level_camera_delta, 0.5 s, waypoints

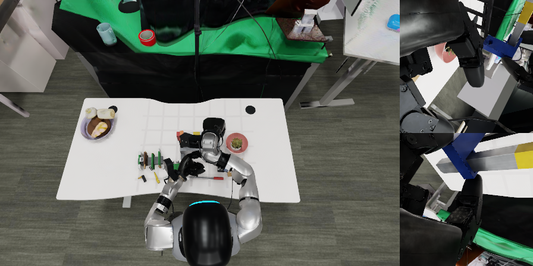R 41 854 391, 17 98 5, -8 -3 100, 42, tips -9 62 129, -2 114 127, -44 50 62. L 1 874 265, 83 -53 -15, -17 1 -99, 48, tips -16 -57 127, -17 -117 126, -52 -47 58. Camera 1077, -2 91 42, 100 2 0

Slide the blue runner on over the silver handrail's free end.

R469502498499502499486t500500500i500500500 L500500501500500500505t500499500i500501500
